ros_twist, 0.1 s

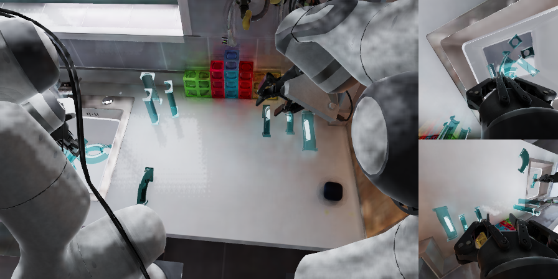R 468 -68 379, 1 52 -85, 12 85 52, 58. L 386 527 206, -2 -9 -100, 34 94 -9, 6. Camera -106 -12 1117, 53 11 -84, 10 -99 -6

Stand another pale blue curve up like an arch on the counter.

right_twist: {linear: {x: 0.007, y: 0.035, z: 0.034}, angular: {x: 0.13, y: 0.05, z: -0.04}}
right_gripper: {position: 0.058}
left_twist: {linear: {x: -0.041, y: -0.090, z: 0.079}, angular: {x: -0.57, y: 0.07, z: 0.21}}
left_gripper: {position: 0.000}
